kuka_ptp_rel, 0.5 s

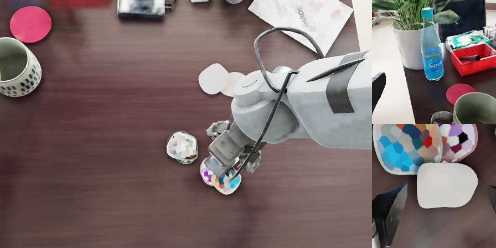R joints -115 -61 52 123 30 -13 -34, 304 -176 25, -1 1 -100, 70 71 0, 73. L joints 97 -63 -72 -133 -39 31 25, 427 343 247, 94 -23 -24, -25 -97 -2, 100. Camera 156 -20 872, 24 -8 -97, -2 -100 8

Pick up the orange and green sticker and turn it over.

R: PTP_REL {A1 -1.95, A2 -0.43, A3 -0.06, A4 -0.72, A5 -0.48, A6 -0.54, A7 1.18}
R: GRIP(73.0)
